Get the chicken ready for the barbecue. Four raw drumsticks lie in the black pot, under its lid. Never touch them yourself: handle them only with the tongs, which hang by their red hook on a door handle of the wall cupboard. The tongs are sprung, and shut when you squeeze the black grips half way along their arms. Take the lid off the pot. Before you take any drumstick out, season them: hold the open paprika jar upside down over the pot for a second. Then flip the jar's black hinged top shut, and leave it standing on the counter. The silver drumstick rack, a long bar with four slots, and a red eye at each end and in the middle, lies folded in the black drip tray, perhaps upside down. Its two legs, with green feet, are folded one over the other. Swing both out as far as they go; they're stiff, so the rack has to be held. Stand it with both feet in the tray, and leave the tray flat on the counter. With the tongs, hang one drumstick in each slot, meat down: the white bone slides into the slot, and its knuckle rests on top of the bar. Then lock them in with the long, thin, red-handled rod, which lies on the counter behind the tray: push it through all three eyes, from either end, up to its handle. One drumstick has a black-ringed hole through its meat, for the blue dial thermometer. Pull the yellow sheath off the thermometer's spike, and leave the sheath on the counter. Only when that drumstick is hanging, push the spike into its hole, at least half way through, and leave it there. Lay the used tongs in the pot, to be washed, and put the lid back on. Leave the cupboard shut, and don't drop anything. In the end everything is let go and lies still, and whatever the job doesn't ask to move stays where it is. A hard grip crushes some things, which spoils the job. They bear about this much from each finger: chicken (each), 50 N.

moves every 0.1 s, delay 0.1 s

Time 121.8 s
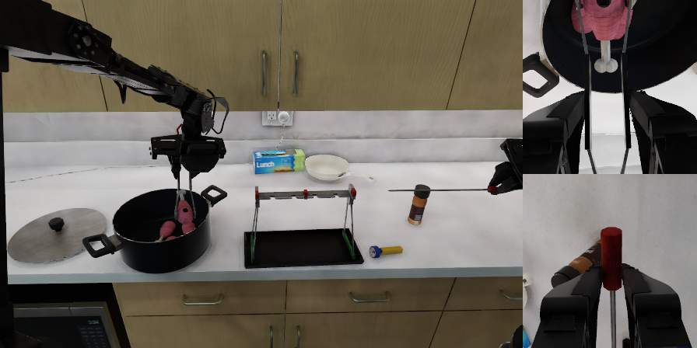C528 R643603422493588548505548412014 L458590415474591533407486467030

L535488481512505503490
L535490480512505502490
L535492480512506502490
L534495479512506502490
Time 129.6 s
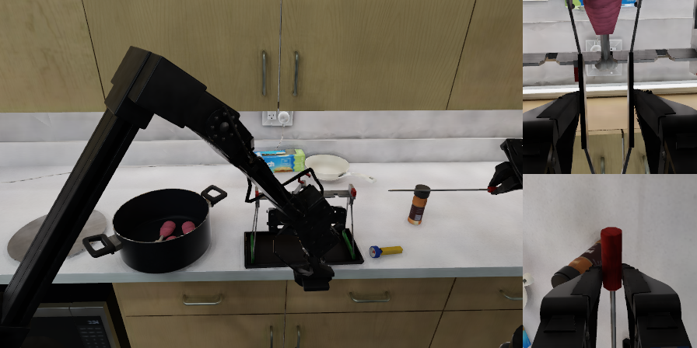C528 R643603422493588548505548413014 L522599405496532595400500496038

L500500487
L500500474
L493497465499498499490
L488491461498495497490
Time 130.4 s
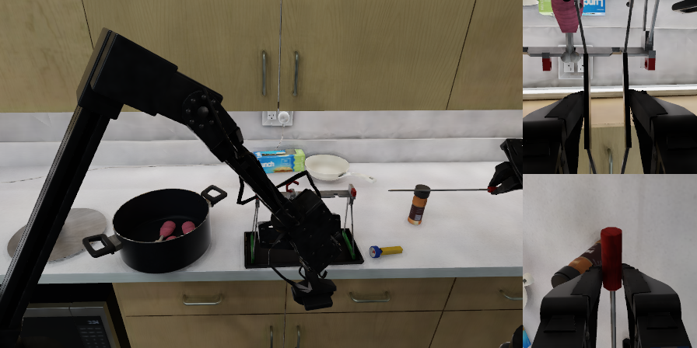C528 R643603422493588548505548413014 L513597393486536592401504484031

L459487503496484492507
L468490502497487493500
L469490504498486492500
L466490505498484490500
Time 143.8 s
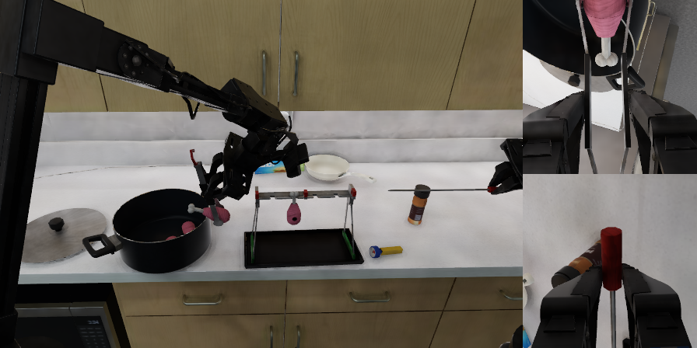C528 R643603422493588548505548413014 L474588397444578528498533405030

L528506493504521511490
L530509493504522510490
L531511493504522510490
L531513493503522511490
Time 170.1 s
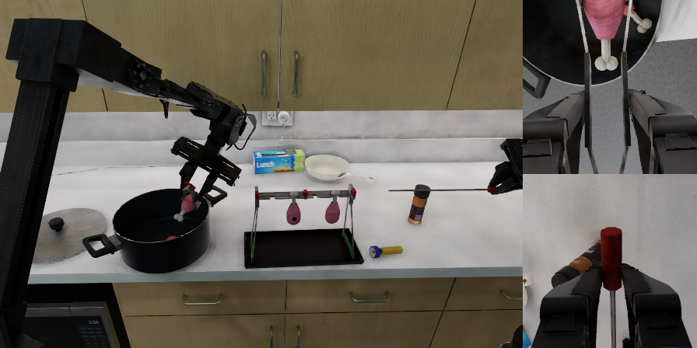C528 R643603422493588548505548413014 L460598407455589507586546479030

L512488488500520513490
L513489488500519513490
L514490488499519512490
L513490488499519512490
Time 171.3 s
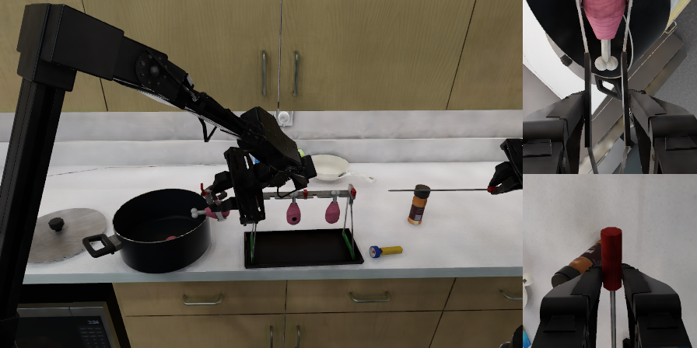C528 R643603422493588548505548413014 L475593394437566541524566429030

L518497491498519513490
L518498491498519513490
L519499492498519513490
L520500493498519514490
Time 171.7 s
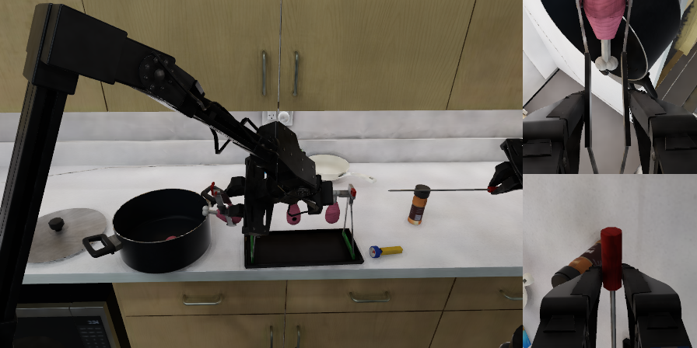C528 R643603422493588548505548413014 L481592391439559553496564424030

L520502493498519514490
L521504493498518515490
L522505493499518515490
L523505493499518515490
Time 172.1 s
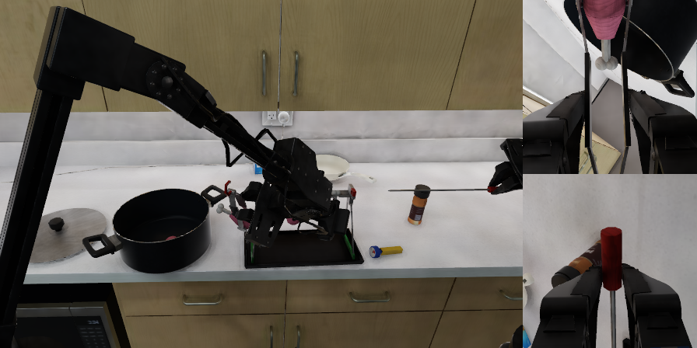C528 R643603422493588548505548413014 L489592389445551566466558426030

L524505494499519515490
L524505494499519515490
L525505494499518515490
L527506495500518516490
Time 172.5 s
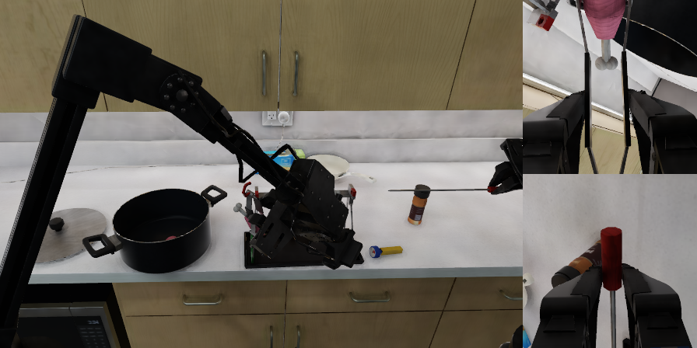C528 R643603422493588548505548413014 L498593387453544576441548435030

L529506495501518516490
L531505496501519515490
L532504496502518515490
L535504497502518515490
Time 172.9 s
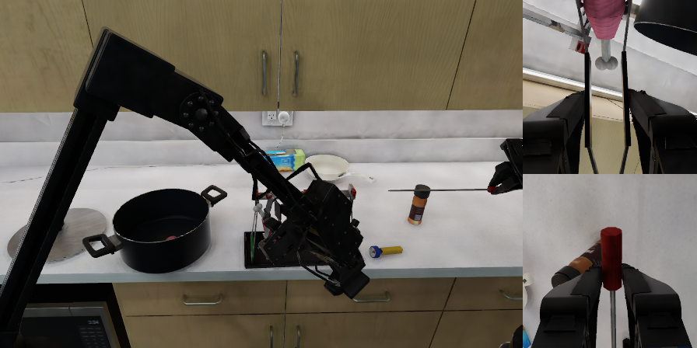C528 R643603422493588548505548413014 L507595386463537585420534450030

L537504497503518514490
L539504497504518514490
L540503497504518514490
L541503497505518514490
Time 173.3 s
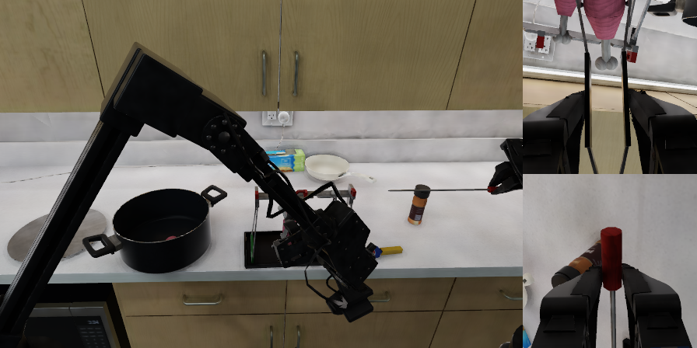C528 R643603422493588548505548413014 L519596385476531592407518470030

L541503497505518514490
L529502497504512509490
L524501503504509507490
L522501508504508507490
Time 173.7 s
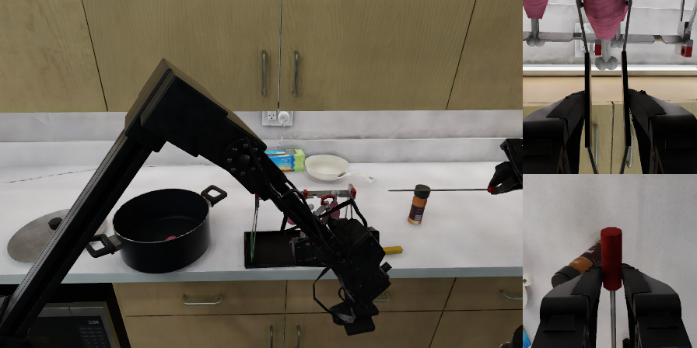C528 R643603422493588548505548413014 L530597385488525596401506486030

L518500509503507505490
L510499511502504502490
L503499514
L501499515
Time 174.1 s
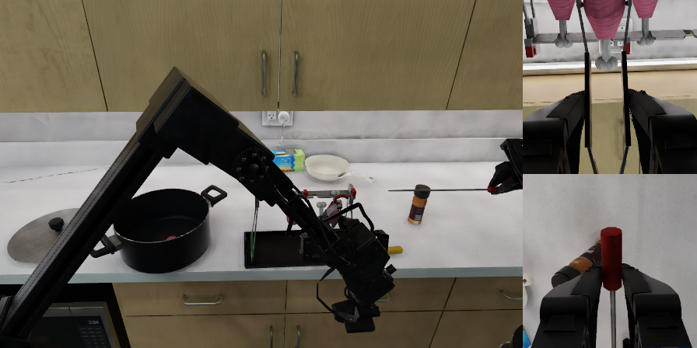C528 R643603422493588548505548413014 L536597387495523597400500495030

L500499514
L501500512
L501500510
L501499511
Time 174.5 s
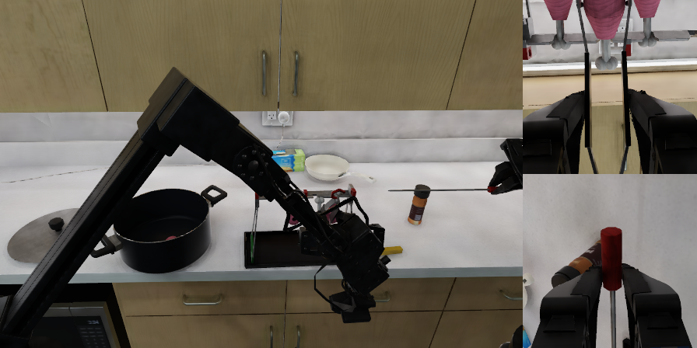C528 R643603422493588548505548413014 L535597392495523597400500495030

L501499510
L501500508
L501500505
L501500503
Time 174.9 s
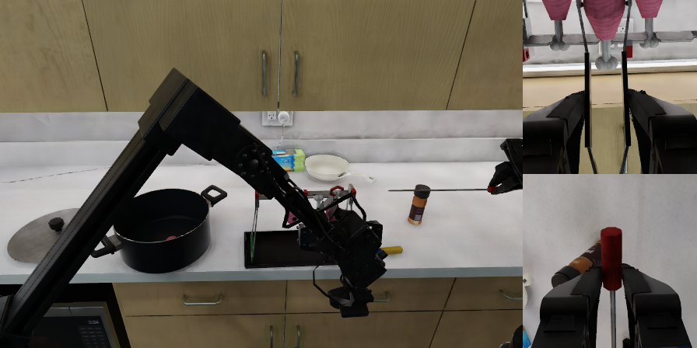C528 R643603422493588548505548413014 L535597394495523597400500495030

L502499502
L502499502
L501499502
hold
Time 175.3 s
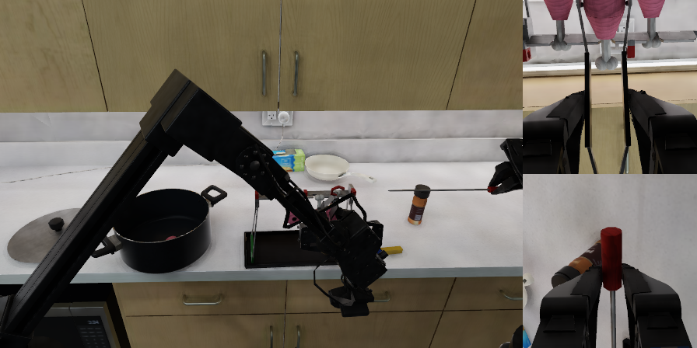C528 R643603422493588548505548413014 L536597394495523597400500495030

hold
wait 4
L500500503
L499500506
L498501507
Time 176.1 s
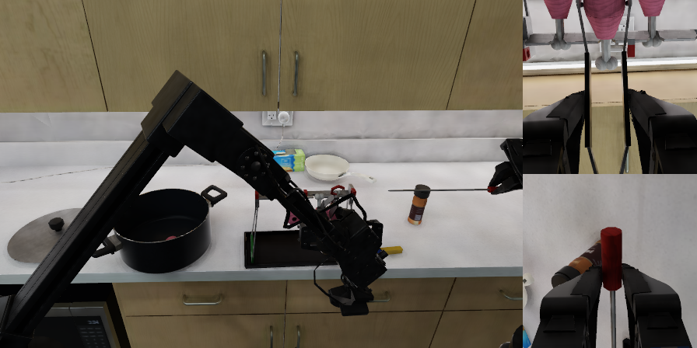C528 R643603422493588548505548413014 L536597395495522598400500495030

L499500508
L500501508
L500500508
L500501505
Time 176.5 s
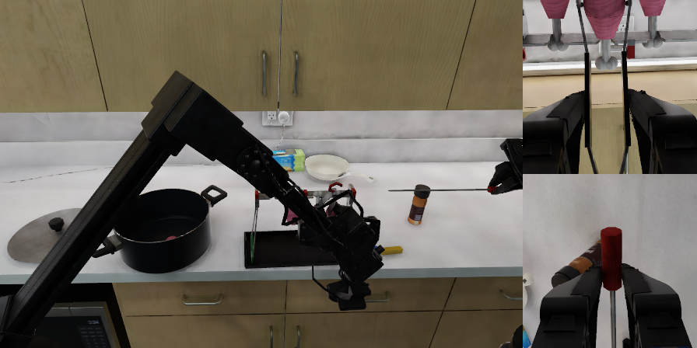C528 R643603422493588548505548413014 L535597398495522598400500495030

L500500502
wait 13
L500501504
L500501508
L500500507
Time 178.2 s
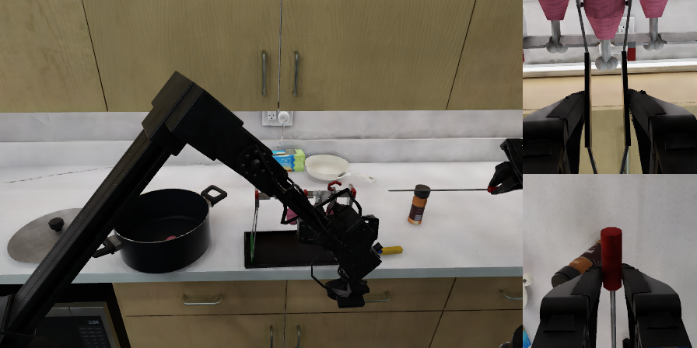C528 R643603422493588548505548413014 L535597399495522597400500495030

L500502507
L501503507
L502503507
L502503508
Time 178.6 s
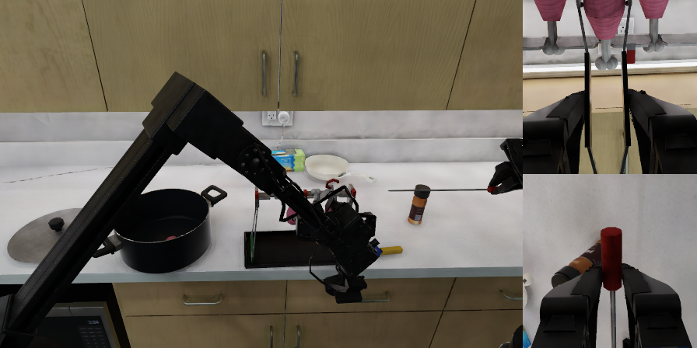C528 R643603422493588548505548413014 L535597401495522597400500495030

L502503508
L501503507
L500502505
L501501503
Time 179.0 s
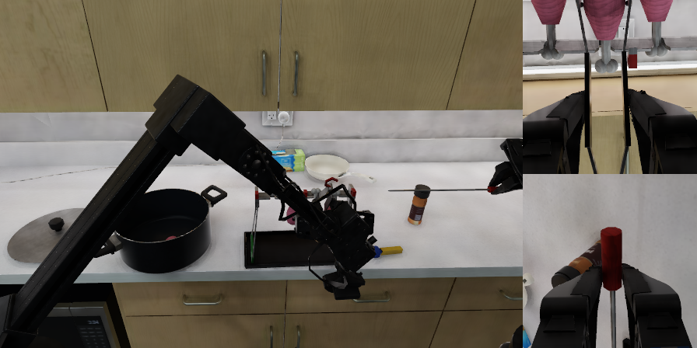C528 R643603422493588548505548413014 L535598404495522597400500495030

L501501502
hold
hold
hold
hold
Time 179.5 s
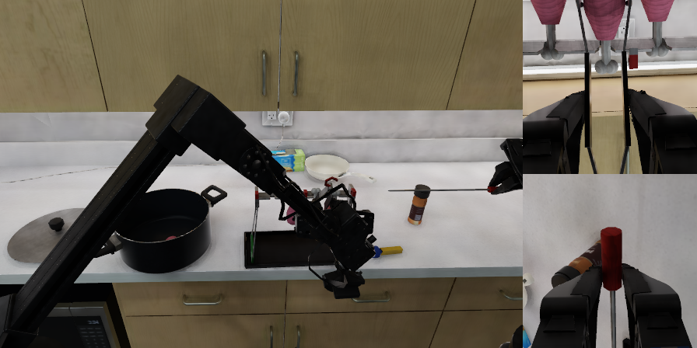C528 R643603422493588548505548413014 L535598404495522597400500495030

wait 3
L500502502
L500502505
L499502507
L499502507
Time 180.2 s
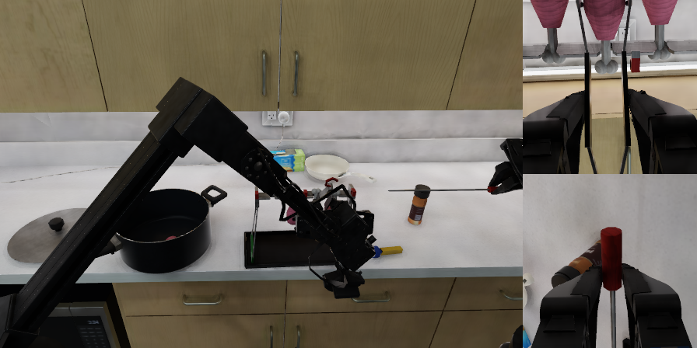C528 R643603422493588548505548413014 L535599405495522597400500495030

L499500504
hold
hold
hold
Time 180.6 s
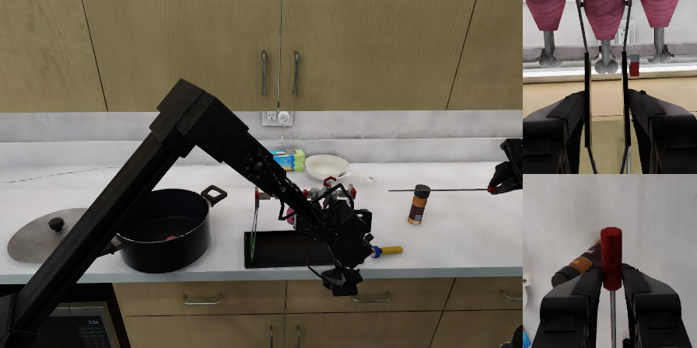C528 R643603422493588548505548413014 L535599406495522597400500495030

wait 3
L501503500
L500506500
L500505500
L500503500
L500501500500500500514
L500501500500500500506
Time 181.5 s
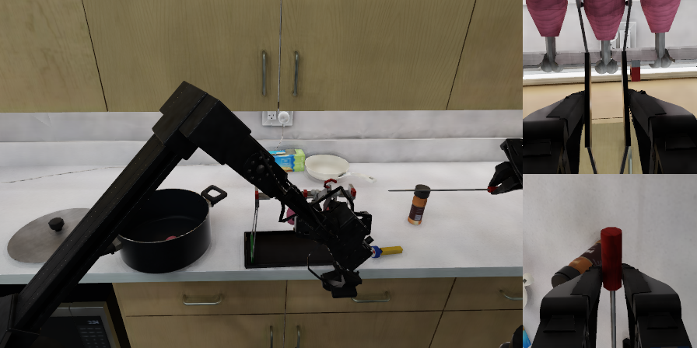C528 R643603422493588548505548413014 L535600406495522597400499495031

hold
L499501500500500500495
hold
hold
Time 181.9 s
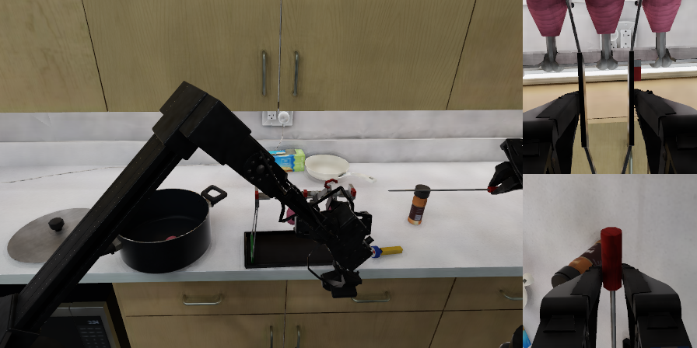C528 R643603422493588548505548413014 L535600406495522597400499496038

hold
L499501500500500500507
hold
L499501487
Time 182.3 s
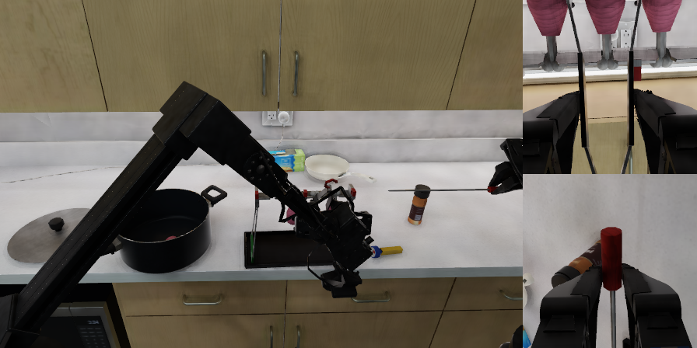C528 R643603422493588548505548413014 L535600407495522598400499496038

L500501474
L498498463500497498490
L498492457501495496490
L490487468502489492493
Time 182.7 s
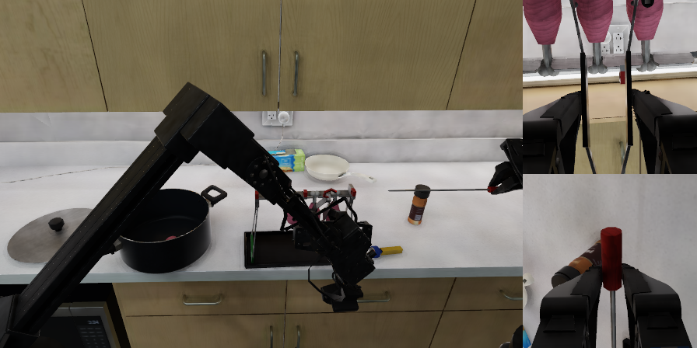C528 R643603422493588548505548413014 L533603401493522597400498493035

L481486481501484490500
L476485489501480488500
L475484493502479487500
L478483494503479487507
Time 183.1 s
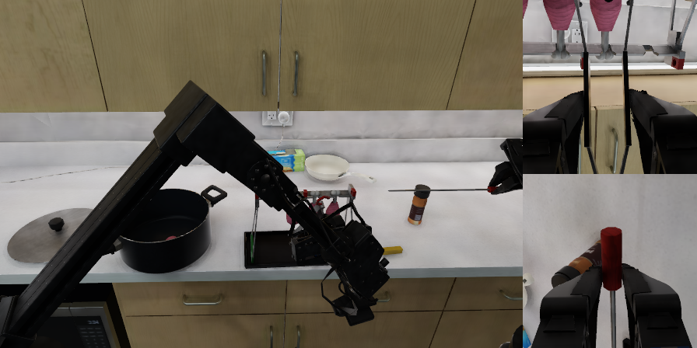C528 R643603422493588548505548413014 L526600392475522594404509473031

L478485494502480487500
L479485495502480487500
L479485495503480486500
L478486497503479486500
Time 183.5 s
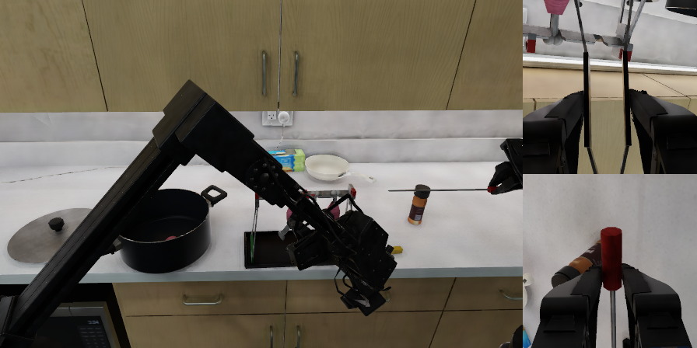C528 R643603422493588548505548413014 L518598389456524587416522451031

L478486498503479486500
L480486499503479487500
L481487500503480486500
L481488500503480486500
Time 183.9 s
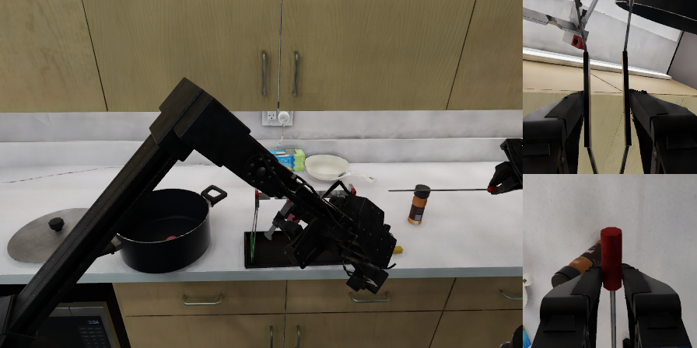C528 R643603422493588548505548413014 L510596388439528574434534433031

L481488500504480486500
L482488501504480487500
L482488502504480487500
L490490502503487490500
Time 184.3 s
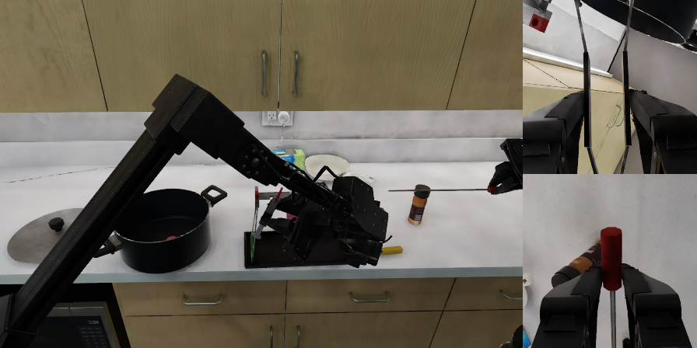C528 R643603422493588548505548413014 L502595388427534559458545421031

L492490503503488490500
L493491502503488491500
L493490502504488491500
L495490503503492493500
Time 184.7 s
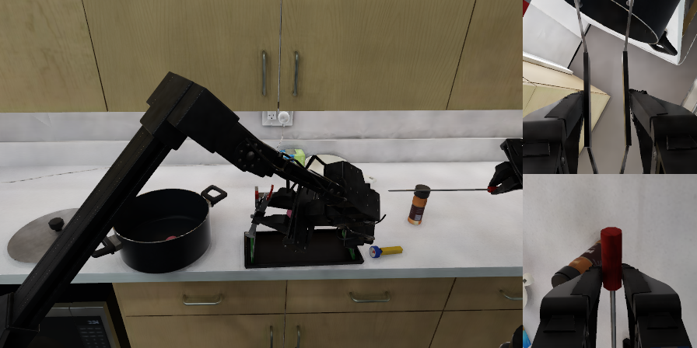C528 R643603422493588548505548413014 L498594388421539548475550417031

L496491503503493494500
L497491502503493493500
L495491503503492492500
L494491504503491492500
